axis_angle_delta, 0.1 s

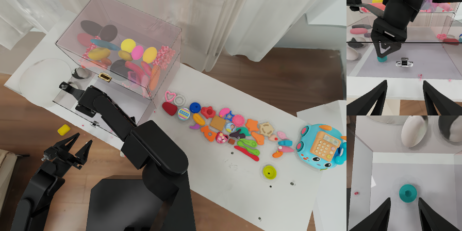R 542 143 54, 21 44 -87, 90 -43 0, 41. L 391 138 85, 86 -41 -31, -44 -90 0, 53. Camera 339 -188 686, 24 0 -97, 2 -100 1

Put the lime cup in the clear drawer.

right position: 0.4 -0.9 7.1; rotation: 0.54 -0.84 0.02 1.9; gripper: 4.1
left position: 0.0 0.0 0.0; gripper: 5.5
